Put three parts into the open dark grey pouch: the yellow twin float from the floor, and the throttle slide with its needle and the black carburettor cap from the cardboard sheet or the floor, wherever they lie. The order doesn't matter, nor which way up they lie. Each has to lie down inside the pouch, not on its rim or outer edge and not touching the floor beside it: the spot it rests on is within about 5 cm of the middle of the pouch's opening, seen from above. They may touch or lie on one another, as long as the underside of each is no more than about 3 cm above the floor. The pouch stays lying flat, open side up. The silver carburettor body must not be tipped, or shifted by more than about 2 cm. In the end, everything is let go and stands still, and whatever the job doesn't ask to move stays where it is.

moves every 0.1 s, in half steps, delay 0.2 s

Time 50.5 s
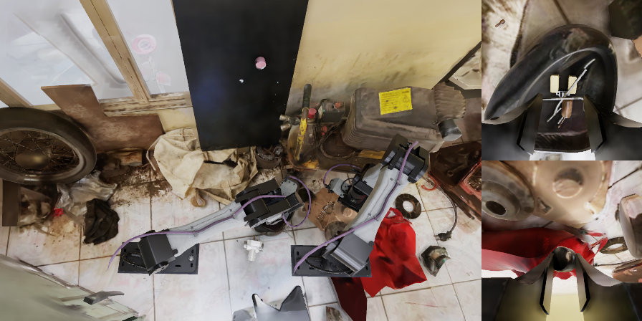C568 R620802318516598491551500586027 L538809323521584551591502459056

R437504506506504505490 L508384512504500486500
R426504505506504505490 L493396510502500487500
R416504504506504505490 L480406510502500485500
R406506505506502507490 L467416508500500485500
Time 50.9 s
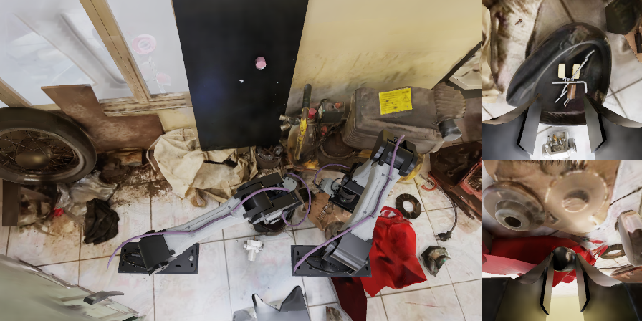C568 R612802319515599492550499587027 L535798322521584550591503459056

R403506503506504507490 L464422506498502486500
R406506500507506508490 L468424505498504486500
R406506498505506509490 L473424506497506484500
R405506494505506509490 L474424505499508484500
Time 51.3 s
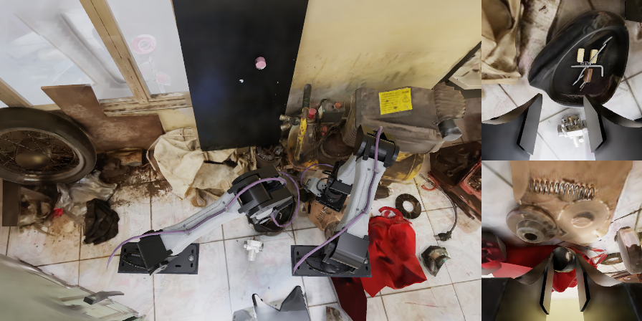C568 R597803321513599495547498588027 L521789319516586549592504462056

R404506493505506509490 L472426504499508484500
R404506491503508510490 L470426503498508486500
R403506489502508508490 L469428501498508486500
R404506486502508508490 L470428503499508484500
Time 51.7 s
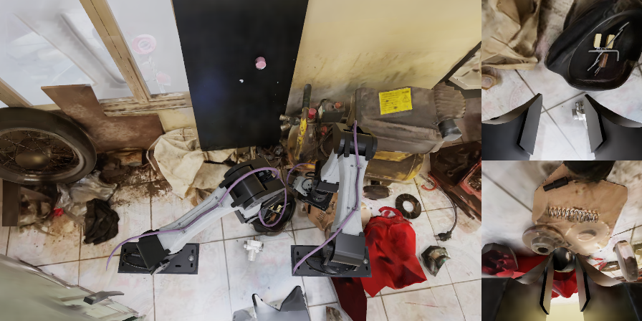C568 R585803322511599497545498589027 L510783317515587546592504462056

R403506482500508508490 L465430502500508485500
R406504477498508509490 L463434500498508486500
R408504479498510509490 L463434500498510486500
R408504477498510509490 L463434502500510485500
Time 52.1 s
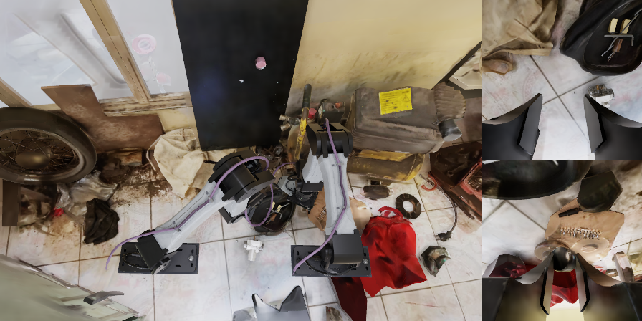C568 R570803323509600500544497590027 L499777314514589543593504463056

R408502479498508509490 L463434500500510485500
R408502483498508509490 L460436497500510487500
R406502486498508509490 L458438498499510490500
R408502485496508509490 L458440498501512489500
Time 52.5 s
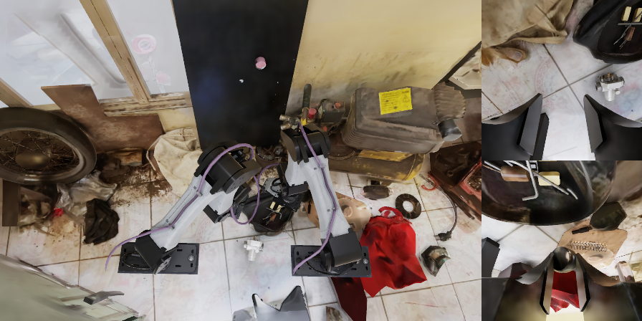C568 R556803321506600501543497590027 L487770313513591540593503463056

R410500483496508507490 L456440498501512489500
R416508468491508505490 L451442496499512490500
R421516456488508501490 L450442494499512490500
R439538447485508498490 L450444494500514492500
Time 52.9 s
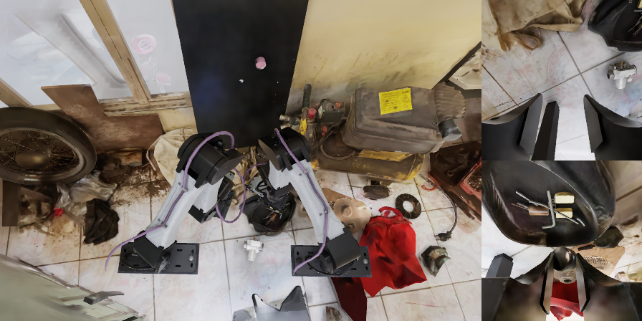C568 R541804323501600505542495591027 L476763311511592538593503464056

R461558438482508497490 L449446488500514492500
R502576427479508492490 L445448483498516494500
R539584412473508487490 L443454477494516495500
R553566410473508485490 L464466477494516495500
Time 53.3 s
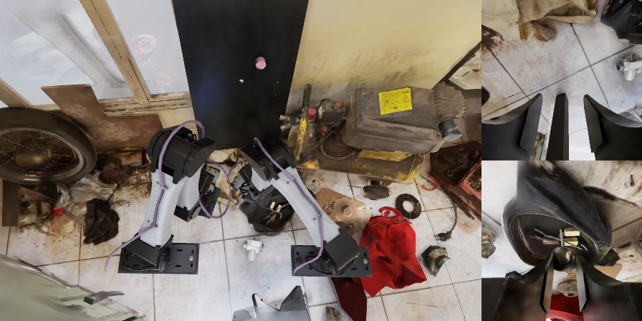C568 R525806326496600508541494591027 L464756310511592537594503466056

R546544422478506488490 L473474470493518496500
R534528438483504490490 L477480463491518496500
R529524448486504494490 L474480462488514495500
R529524448486502494490 L480482466490512495500
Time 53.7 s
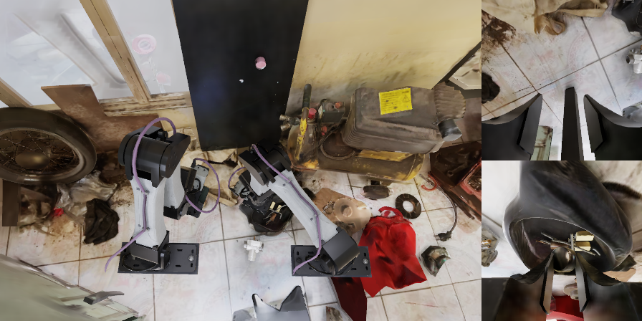C568 R527813321499600504543497590027 L456752309510593536593504464056

R530524447486502494490 L487484468492512494500
R530524447486502494490 L493486469492512494500
R528520452486502494490 L495486468491510492500
R519512465490502495490 L498486471493510492500
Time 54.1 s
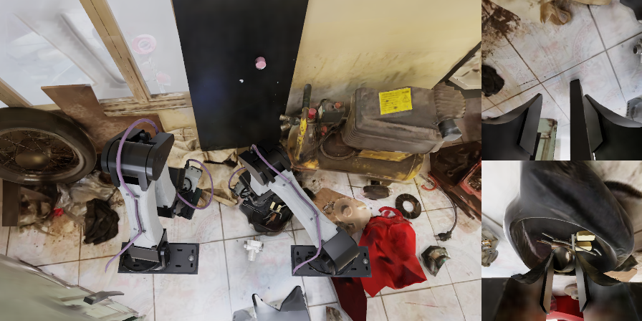C568 R529814319500600502544498590027 L450750306508595531593504463056

R508504483493500498490 L498486471493510492500
R501500496 L498488473495510491500
L502488477495508491500
L506490479497508490500
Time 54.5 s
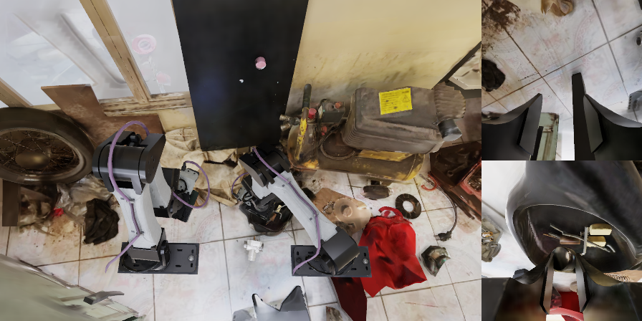C568 R531816314502600497545501590027 L448749304508596528593503462056

L512490484499508490500
L514490485499508490500
L515490487499506490500
L515490487502506491500
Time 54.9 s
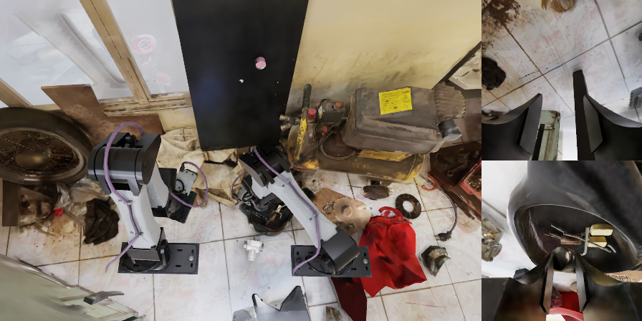C568 R531816314502600497545502589027 L447749303508596527592503462056

L512492490502504491500
L508496491500504494500
L504498499
L504498505
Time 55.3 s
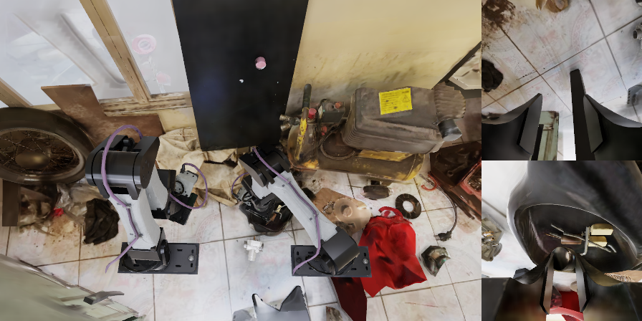C568 R531816314502600497545502589027 L448748301512596526592500460056

L501500504
hold
hold
R497518505
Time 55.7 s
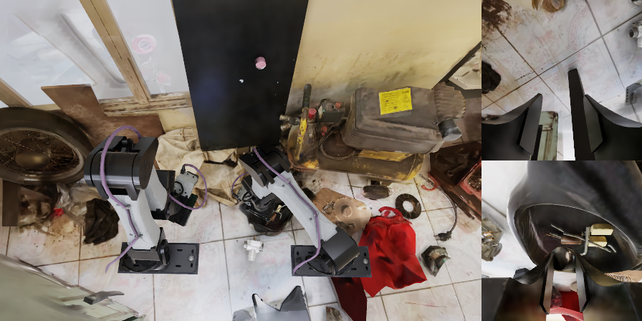C568 R531816314502600497545502589027 L449748301514596526591498459056

R495532510
R496532507
R503530497
R508526491
R507528494
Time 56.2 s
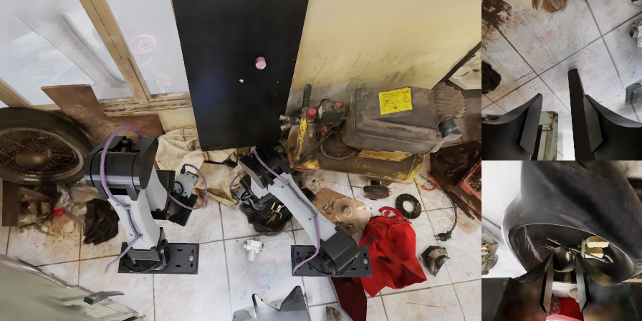C568 R529820316501600498545501590027 L449748301514596526591498459056

R507524494
R505516494
R505514496
R505516496
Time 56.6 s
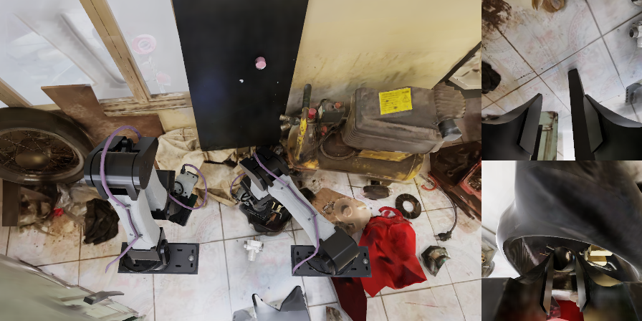C568 R530824316501600497545502590027 L449748301514596526591498459056

R503520497
R507518494
R507512494
R507506494
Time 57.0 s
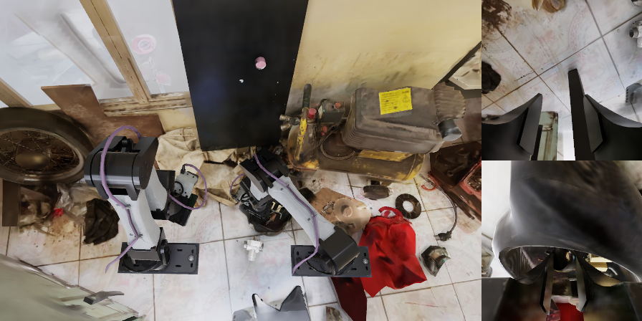C568 R529827316501600498545502590027 L449748301514595527591498459056

R505504496
R505504496
R505504496
R505504494
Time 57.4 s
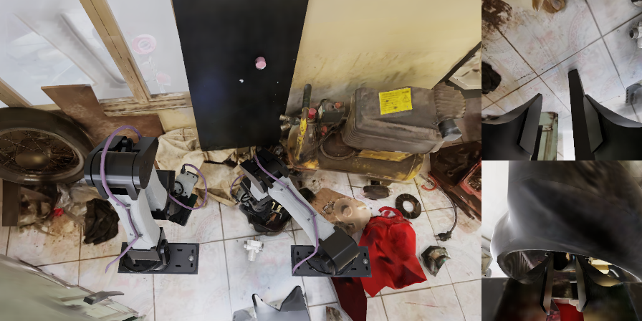C568 R530827316502600497544502590027 L449748301514595527591498459056

R503504497
R505502494
R505502496
R503502495
R503502495
R503502495
R505502496
R503502497
R503502497
R503502497
R503502497
R503502497
R501502498
R501502498501500498514
R501502498501500498514
R502502499502502499513
R495496510
R485490521
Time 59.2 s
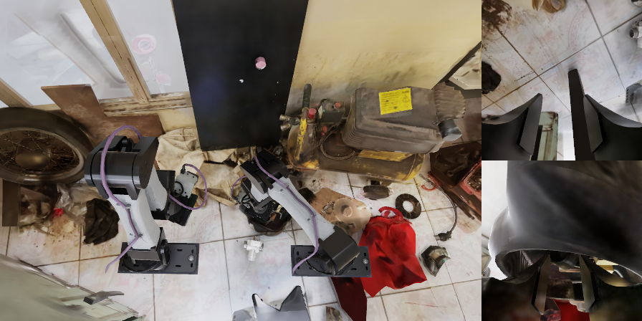C568 R532829313503600495544503590040 L449748301514595527591498459056

R483490526507500502500
R483490526505500503500
R465478546510500507500
R452466564514500511500
R452466564514500511500
R457446554511500509500
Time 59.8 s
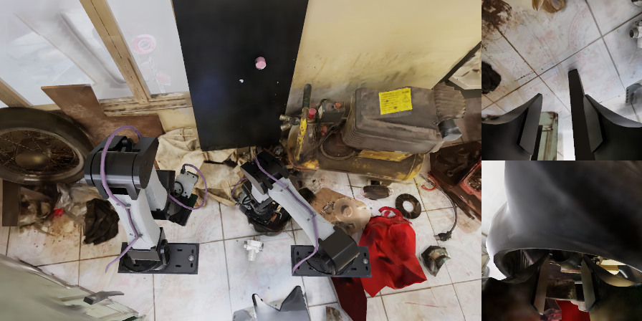C568 R531828314503600495544503590040 L449748301514595527591498459056

R476430532508500506500
R487408514
R488396516
R486396517505500503500
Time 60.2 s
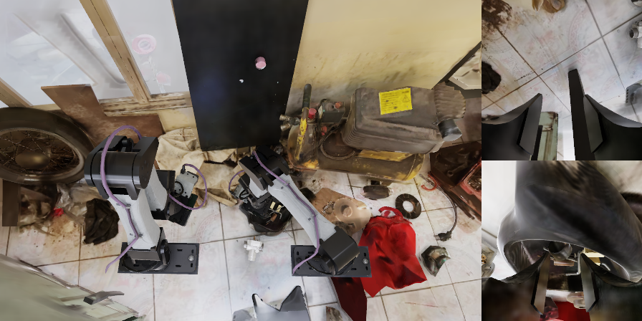C568 R528821318501600498544501590040 L449748301514595527591498459056

R487400514505500503500
R496416501502500501500
R509430487498500499500
R505456490
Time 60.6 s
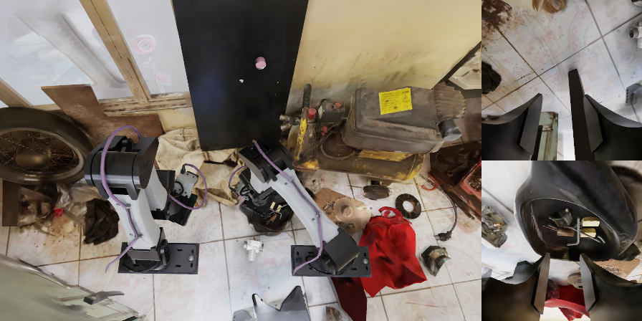C568 R529803317501600498544502590040 L449748301514595527591498459056

R499476498
R495488506
R494488508
R490488509
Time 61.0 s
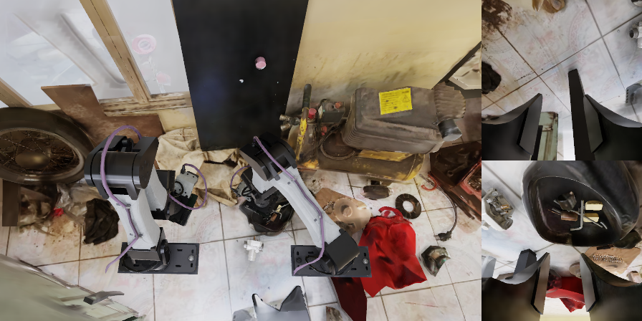C568 R531799315502600496544502590040 L449748301514595527591498459056

R490488509
R492490509
R495492506
hold
R504500493
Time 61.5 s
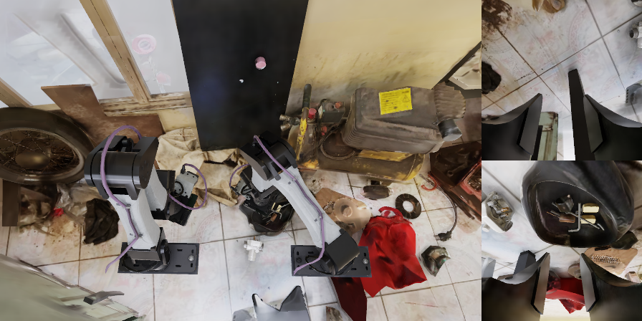C568 R529798316501600498544502590040 L449748301514595527591498459056

R506500492
R505500494
R503500495
hold
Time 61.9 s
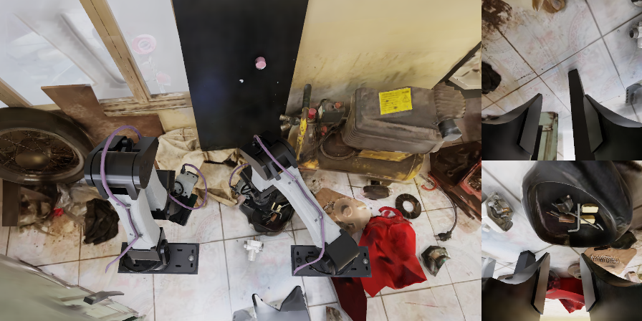C568 R529798316501600497544502590040 L449748301514595527591498459056

hold
hold
hold
hold
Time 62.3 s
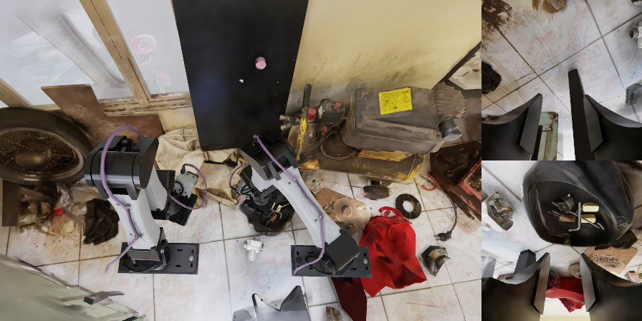C568 R529798316502600497544502590040 L449748301514595527591498459056

hold
hold
hold
hold
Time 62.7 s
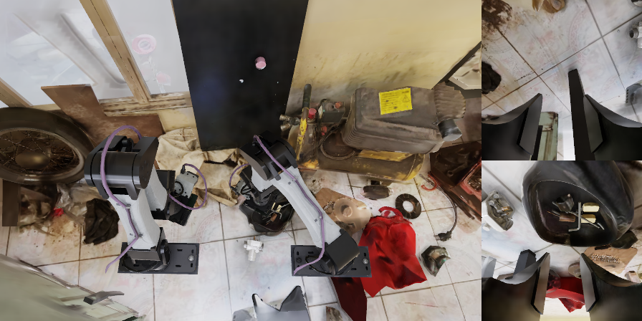C568 R529798316502600497544502590040 L449748301514595527591498459056

hold
hold
hold
hold
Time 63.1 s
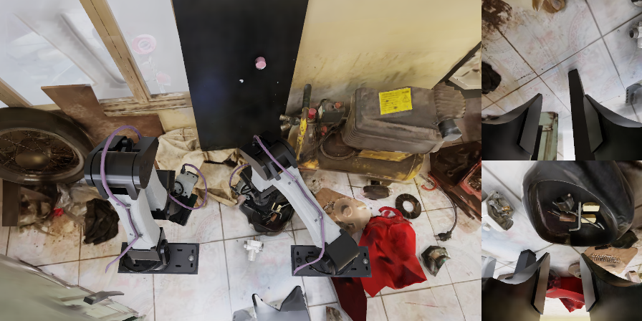C568 R529798316502600497544502590040 L449748301514595527591498459056

done
